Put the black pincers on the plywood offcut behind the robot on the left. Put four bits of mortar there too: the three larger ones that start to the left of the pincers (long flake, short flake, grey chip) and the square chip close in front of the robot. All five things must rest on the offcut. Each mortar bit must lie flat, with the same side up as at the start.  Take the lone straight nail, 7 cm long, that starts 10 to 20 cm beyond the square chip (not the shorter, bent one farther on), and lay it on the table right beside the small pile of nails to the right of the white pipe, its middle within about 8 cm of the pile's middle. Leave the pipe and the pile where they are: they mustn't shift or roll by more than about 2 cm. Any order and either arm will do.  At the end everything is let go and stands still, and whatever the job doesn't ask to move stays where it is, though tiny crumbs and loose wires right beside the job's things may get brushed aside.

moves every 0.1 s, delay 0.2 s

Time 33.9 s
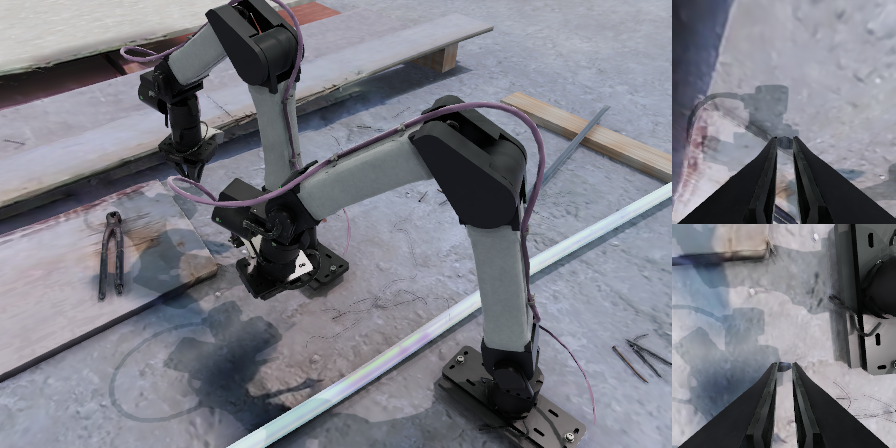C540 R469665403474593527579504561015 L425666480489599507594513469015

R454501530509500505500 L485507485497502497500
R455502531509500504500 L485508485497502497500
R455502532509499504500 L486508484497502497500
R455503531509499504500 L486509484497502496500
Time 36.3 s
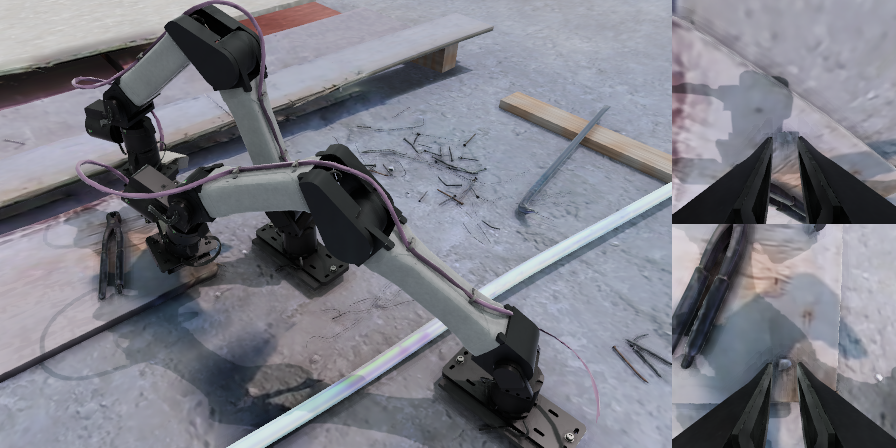C540 R429671426467586539578501563039 L410673466496600500594504466039

R498512508 L504509498499499496500
R498512508 L504509498499499496500
R498510507 L504508498499500496500
R498505505 L503504499
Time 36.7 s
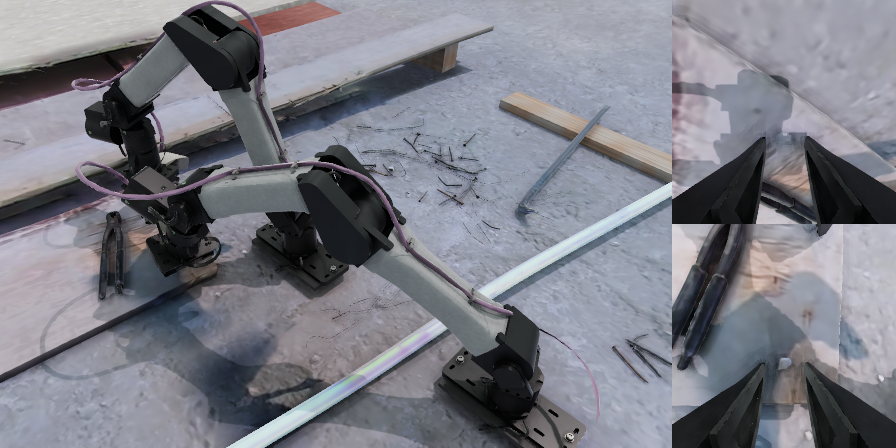C540 R429672426467586540578501563039 L410673465497600500594503466039

R498502504 L502502500
R499502503 L502502500
R499502502 L502502500
R500503501 L502502500
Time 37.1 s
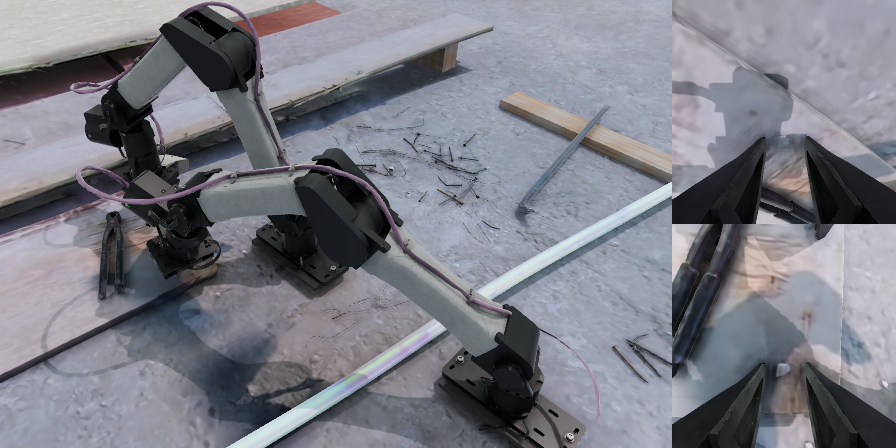C540 R429673427467585541578500562039 L411674465499600499594501466039

R500502500 L502502500
R501503499 L502502500
R501502499 L502502500
R501502499 L502502500
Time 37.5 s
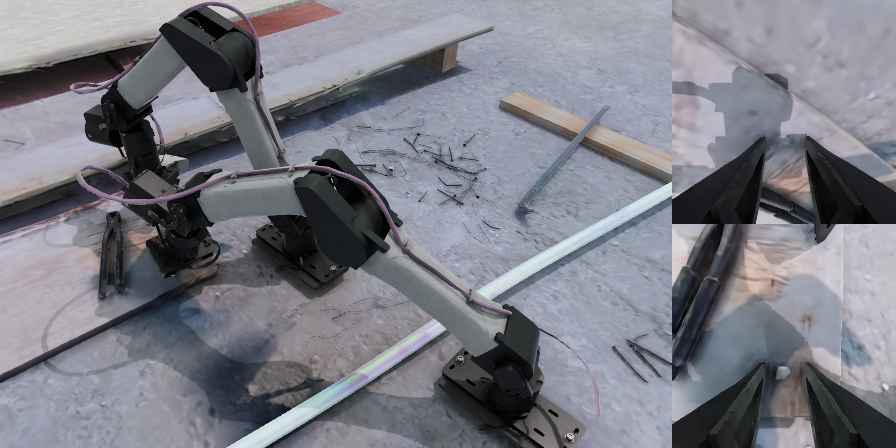C540 R428673428467585542578500562039 L411674465499600499594500466039

R501502499 L502502500
R501502499 L502502500
R501502499 L502502500
R501502499 L502502500
R500494500500500501500 L500495500501500502500
R499485500501500502500 L498489501502500504500
R504474494501500503500 L503484509503500506500
R510465489501500505500 L508479516503501507500
R520462479501499504500 L516478524504504507500
R526458472500498503500 L518479531504506508500
R525457469500497505500 L521482531504507507500
R520457468500497507500 L520485531504507507500
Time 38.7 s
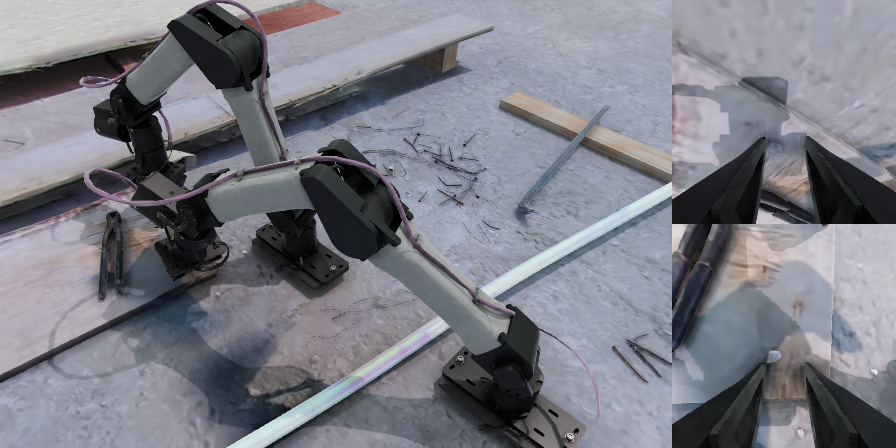C540 R435673425469586541578499562039 L415673469498600500592502462039

R518460466499496507500 L518486531505507507500
R517463465498496507500 L518486532505508507500
R519467465497496506500 L518486533505508507500
R521469464496496506500 L518486533506508507500
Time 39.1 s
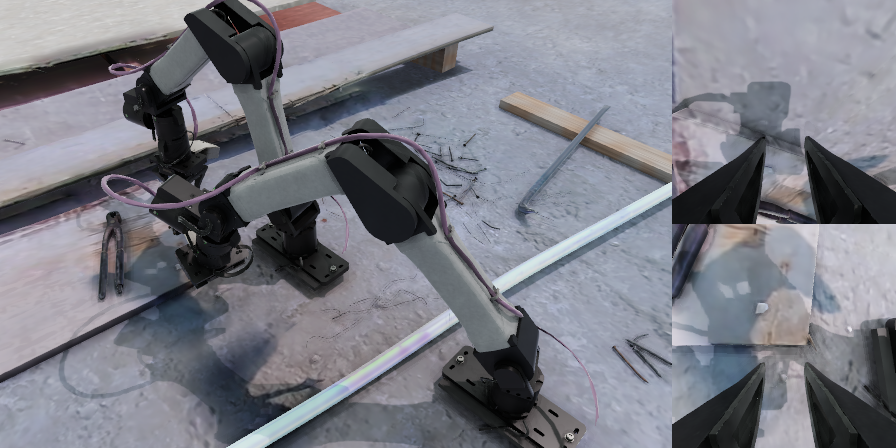C540 R447669415471588538576497565039 L425672478498600501587502450039

R521470463496496506500 L518487533506508506495
R522471463496496505500 L519487532506508506495
R522472463496496505500 L519486533506508506500
R523474463496496505500 L520487533506508506500
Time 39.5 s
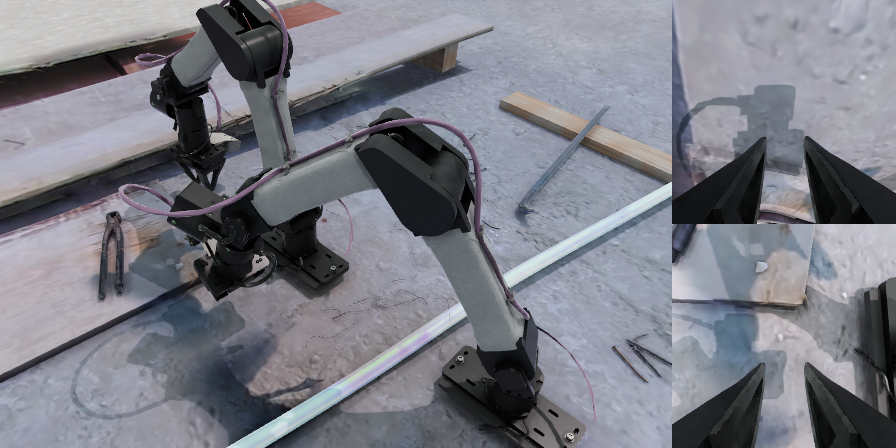C540 R455667406471590534574498568039 L432672486497600501581503441036

R525476463495496504500 L520486533506508505500
R526477462495496504500 L520486533507508505500
R527478462495496503500 L520486534507508505500
R530480461494496502500 L519486536507508504500
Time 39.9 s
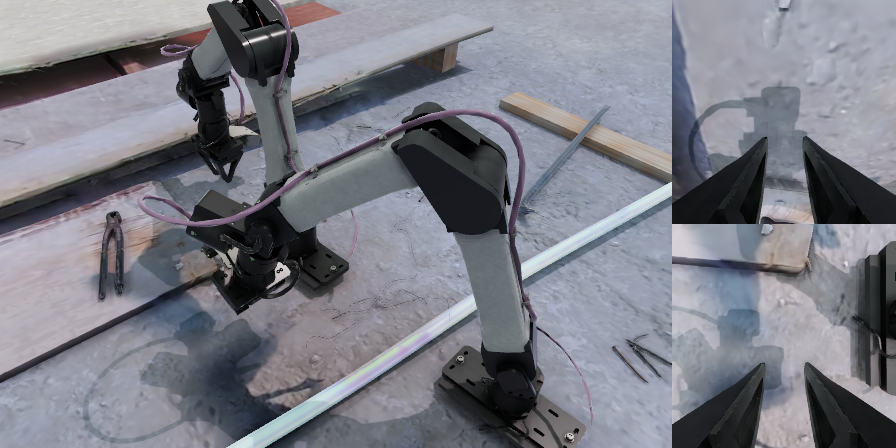C540 R464664396471591530571500571039 L440672494497600502572504431035

R531481462494496502500 L519487537507508504495
R532483462494497501500 L519488538507508504495
R533484461494497501500 L521493537505507503500
R532485462494497501500 L520496535505506502500
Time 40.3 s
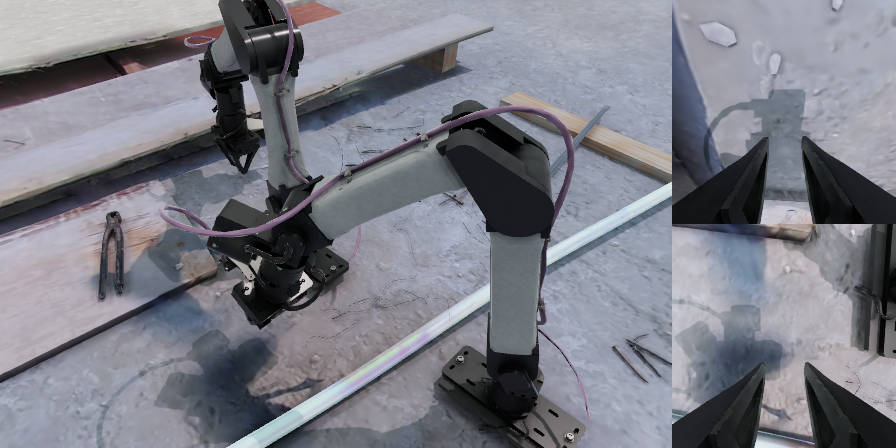C540 R473662386470592525567502574039 L449671501497600504563505423032

R524487472495498501500 L512494529505503502500
R522488476495499501500 L508497524505501502500
R520489478495499501500 L506498522505499502500
R522490476496499501500 L506500521505499502500
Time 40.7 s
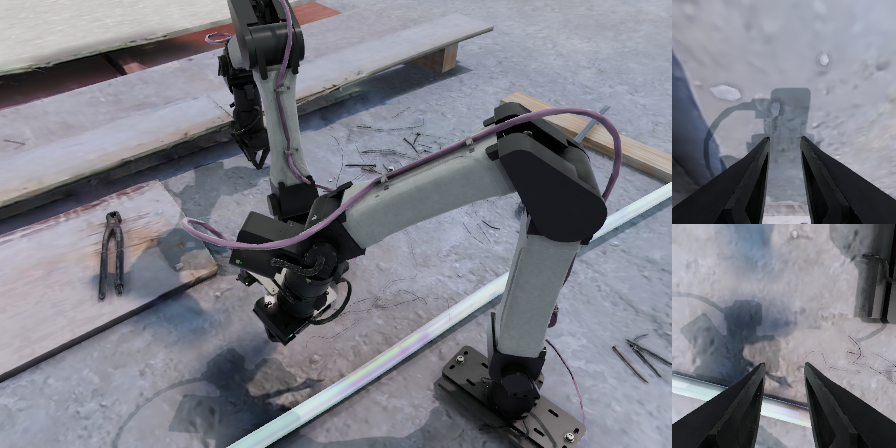C540 R482660377470593521565503576039 L456674508498600503556503417031

R519489478496499501500 L506499521505499502500
R516489481496499502500 L503497519505498502500
R514490484497500502500 L500495517506498503500
R514491485497500502500 L499494515506498503500
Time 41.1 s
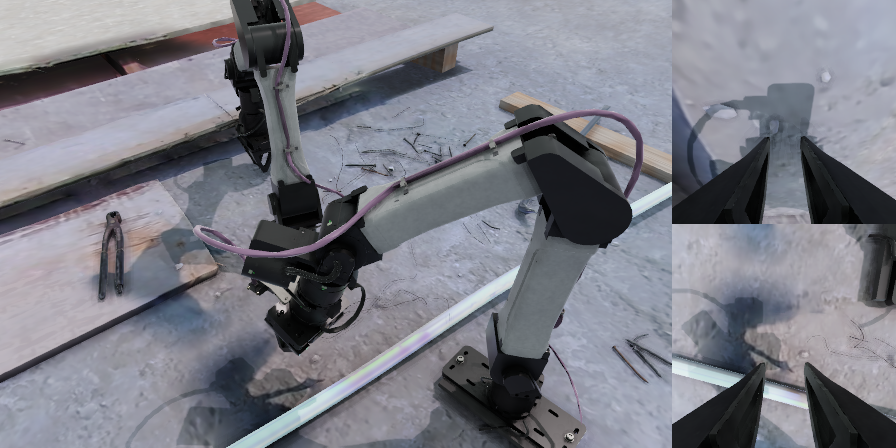C540 R486659373471594519563504577039 L458677510499600500555501416031

R512491486497500502500 L499494514505498502500
R512491487497501502500 L499496512504498502500
R512491487497500502500 L499497512504499502500
R511491488498500502500 L499495513505499502500
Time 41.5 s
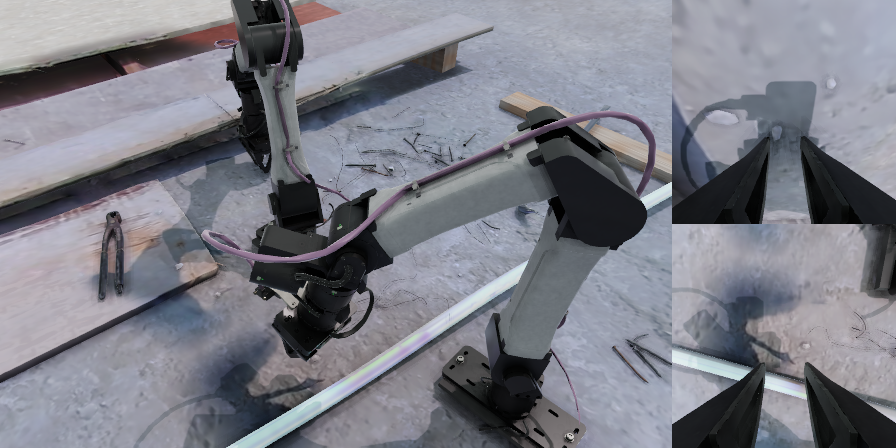C540 R489659370471594518563505577039 L459679510499600500556500417031

R509491491498500502500 L499495513505499502500
R507491493498500502500 L499495513505499502500
R506492494 L499495513505499502500
R506492494 L499494513505499502500
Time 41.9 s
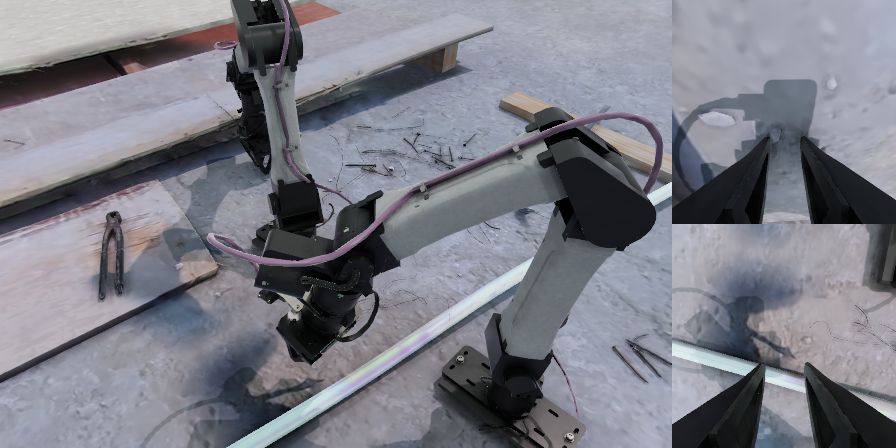C540 R490659368471594517563505577039 L459679510499600500556500417031

R506492494 L499494513505499502500
R505493495 L499495512505499502500
R503496496 L498495509504499502500
R502500498 L498495505
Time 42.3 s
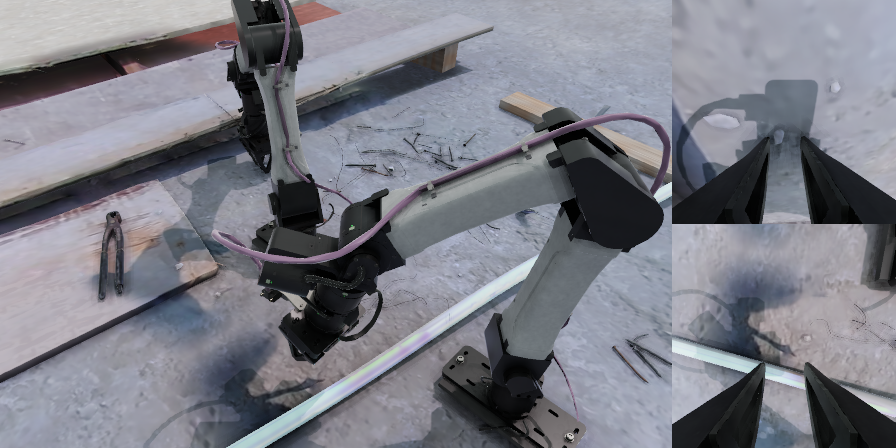C540 R491657368469594517563507577039 L459679512499600501556502417031

R501501499 L498495503
L499496501
L499496500
L499497499
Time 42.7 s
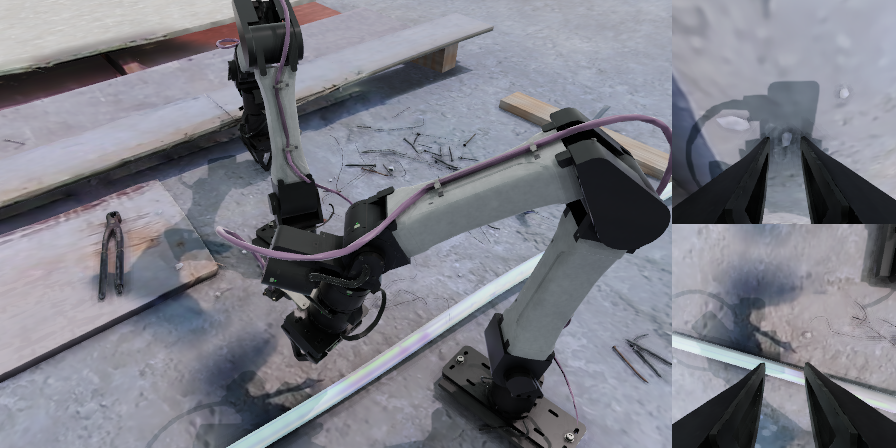C540 R492657367469594516563508577039 L459678514498600504557504418031

L499497499
L499497499
L499497499
L500497499
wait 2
L500501498
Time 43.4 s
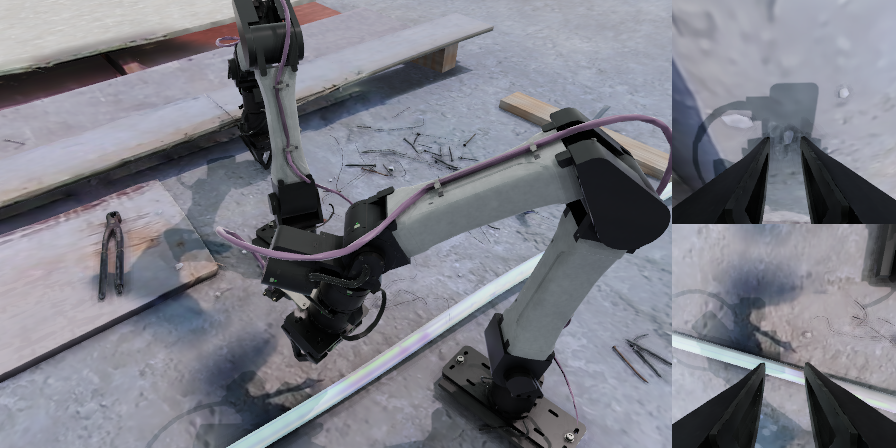C540 R492657367469594516563508577039 L459677514497600505557505418031

L500501498
L500501498
L501501498
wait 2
L501503498498501499500
L502505497498502499500
L502508497497502499500
L502510497496502499500
L502513496496502498500
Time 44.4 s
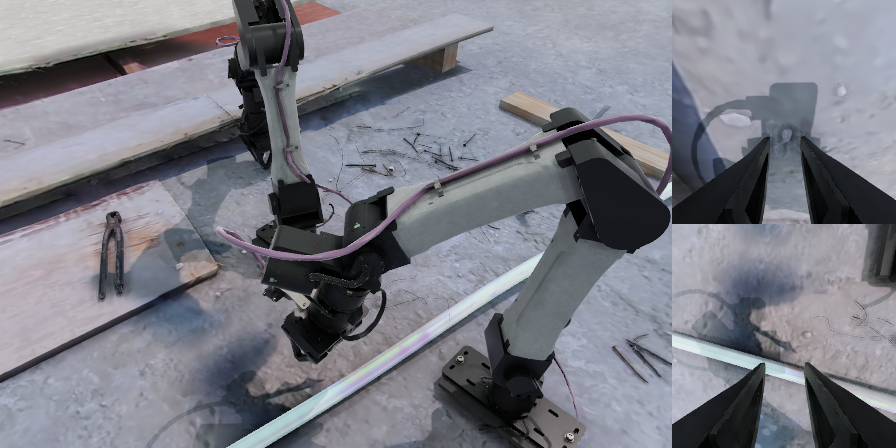C540 R492657367469594516563508577039 L459677513497600504557505418031

L502515495495502498500
L502516495495502498500
L502515495495501498500
L502515495495501498495
